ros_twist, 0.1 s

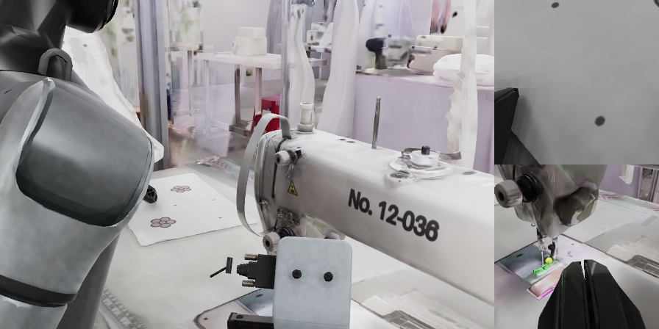R 183 -150 107, 71 70 -5, 70 -71 -1, 0. L 245 426 13, 65 51 -57, 61 -79 0, 81. Camera -81 -429 345, 54 79 -29, 83 -56 0

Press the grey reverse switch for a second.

right_twist: {linear: {x: 0.000, y: 0.000, z: 0.000}, angular: {x: 0.00, y: 0.00, z: 0.00}}
right_gripper: {position: 0.000}
left_twist: {linear: {x: 0.000, y: -0.044, z: -0.001}, angular: {x: -0.07, y: -0.04, z: -0.28}}
left_gripper: {position: 0.082}
